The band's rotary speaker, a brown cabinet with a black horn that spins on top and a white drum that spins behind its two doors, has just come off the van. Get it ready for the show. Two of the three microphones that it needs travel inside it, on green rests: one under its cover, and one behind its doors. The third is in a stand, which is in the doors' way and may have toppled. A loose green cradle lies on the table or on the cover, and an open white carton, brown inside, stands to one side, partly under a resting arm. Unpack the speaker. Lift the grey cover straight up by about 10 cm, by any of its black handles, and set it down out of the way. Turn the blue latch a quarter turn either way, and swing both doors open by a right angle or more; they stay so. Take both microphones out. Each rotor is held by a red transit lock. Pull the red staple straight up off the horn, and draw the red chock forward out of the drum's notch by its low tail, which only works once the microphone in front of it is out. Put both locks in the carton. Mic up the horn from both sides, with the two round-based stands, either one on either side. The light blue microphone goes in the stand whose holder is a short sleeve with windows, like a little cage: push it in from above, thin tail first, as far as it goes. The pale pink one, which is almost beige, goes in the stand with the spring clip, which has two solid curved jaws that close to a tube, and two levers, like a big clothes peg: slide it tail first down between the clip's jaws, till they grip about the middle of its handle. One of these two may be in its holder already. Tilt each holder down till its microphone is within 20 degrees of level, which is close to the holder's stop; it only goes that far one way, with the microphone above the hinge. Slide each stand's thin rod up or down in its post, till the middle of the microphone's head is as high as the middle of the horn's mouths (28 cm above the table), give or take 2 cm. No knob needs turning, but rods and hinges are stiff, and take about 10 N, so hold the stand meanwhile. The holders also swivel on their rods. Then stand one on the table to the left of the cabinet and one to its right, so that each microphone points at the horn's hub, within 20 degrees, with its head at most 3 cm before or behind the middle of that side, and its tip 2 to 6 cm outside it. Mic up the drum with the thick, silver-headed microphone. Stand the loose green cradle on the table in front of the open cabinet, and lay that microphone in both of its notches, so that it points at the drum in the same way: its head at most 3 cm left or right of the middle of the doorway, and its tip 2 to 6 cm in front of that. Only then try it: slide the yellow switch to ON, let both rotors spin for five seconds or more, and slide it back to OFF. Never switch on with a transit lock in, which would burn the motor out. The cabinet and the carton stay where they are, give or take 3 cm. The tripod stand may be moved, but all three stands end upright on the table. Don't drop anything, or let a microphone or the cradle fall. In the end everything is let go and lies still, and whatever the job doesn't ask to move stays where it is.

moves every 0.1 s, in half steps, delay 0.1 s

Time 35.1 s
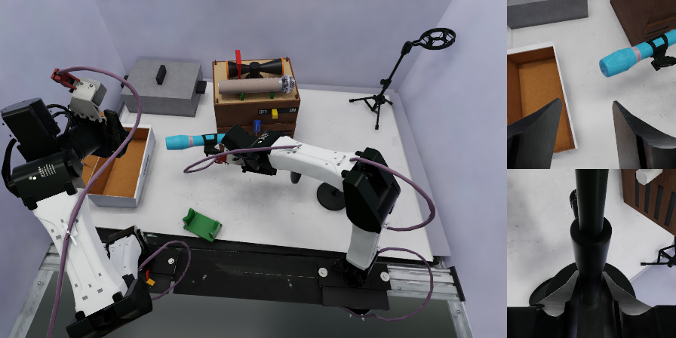C557 R519683372513581557516441579017 L426628356524537590597500475044

R484440496517508572490
R480436498518506574490
R474432501519504577490
R466430504519500580490
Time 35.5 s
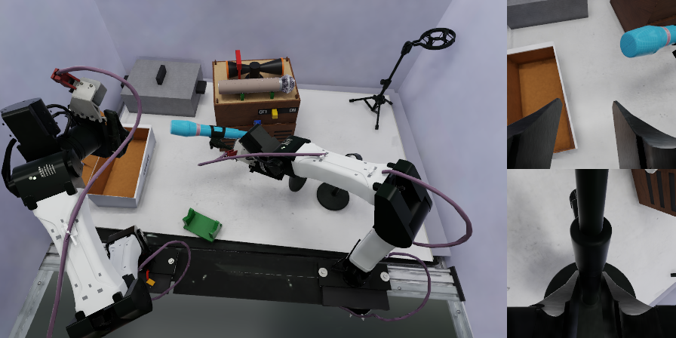C557 R522682366493582556535449578017 L426628356524537590597500475044

R460428505522498583490
R459426504522496583490
R456420505525492585490
R452412507527490586490
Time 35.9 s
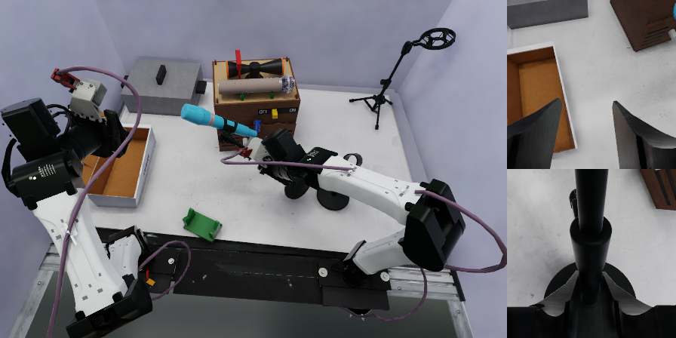C557 R523682362473578556549461578017 L426628356524537590597500475044

R447406512532488587490
R443402516533486588490
R438402529538486588490
R434404539541488590490
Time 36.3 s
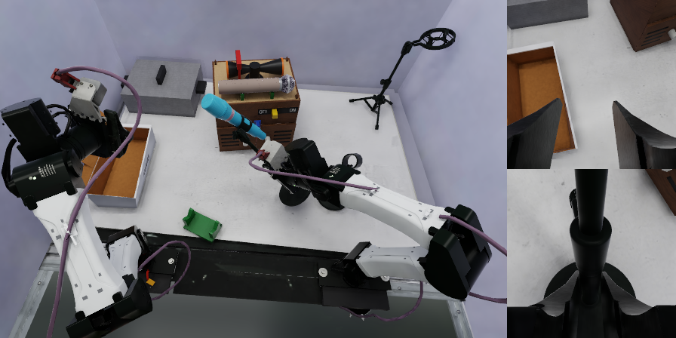C557 R524683358454568557557474578017 L426628356524537590597500475044

R430406555543492591490
R427402564547494591490
R429386561547492579490
R434374557547492563490
